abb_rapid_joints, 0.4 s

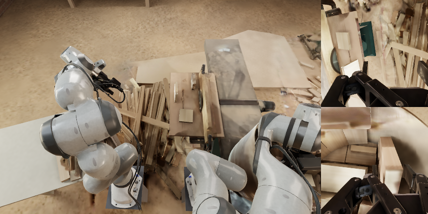R joints -23 -54 -33 -151 -51 75 -42, -32 -522 335, -57 -3 -82, -5 100 0, 46. L joints 44 -8 -21 -127 -30 99 44, 440 281 299, -8 -52 -85, 14 84 -53, 80. Camera -153 -11 1127, 51 3 -86, 3 -100 -2
T_ROB_R: MoveAbsJ [-23.5,-53.8,-33.5,-151.2,-50.6,74.9,-41.8], vmax, fine, tool0;
T_ROB_R: g_MoveTo 46.2;
T_ROB_L: MoveAbsJ [43.9,-7.8,-20.8,-126.7,-29.6,99.4,44.3], vmax, fine, tool0;
T_ROB_L: g_MoveTo 79.7;

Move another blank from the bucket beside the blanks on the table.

T_ROB_R: MoveAbsJ [-23.7,-54.2,-33.6,-151.7,-51.1,75.3,-41.7], vmax, fine, tool0;
T_ROB_R: g_MoveTo 0.3;
T_ROB_L: g_MoveTo 80.1;
